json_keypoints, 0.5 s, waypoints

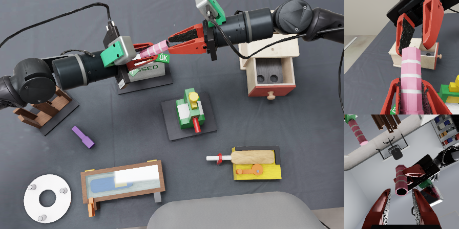R 485 22 343, 0 98 -21, -87 11 49, 34. L 482 80 326, 28 -90 -33, -95 -23 -19, 20. Camera 211 64 921, 22 -3 -98, -12 -99 0
{"right": {"points": [484.3, -95.2, 368.6, 508.2, 19.1, 330.0, 461.4, 25.0, 356.2]}, "left": {"points": [448.4, 188.7, 365.0, 463.0, 75.9, 322.1, 501.0, 84.9, 329.6]}}

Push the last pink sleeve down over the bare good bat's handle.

{"right": {"points": [484.7, -156.0, 370.2, 510.0, -42.0, 331.6, 462.9, -35.5, 358.1]}, "left": {"points": [448.4, 188.7, 365.0, 472.5, 78.1, 323.9, 491.6, 82.7, 327.8]}}
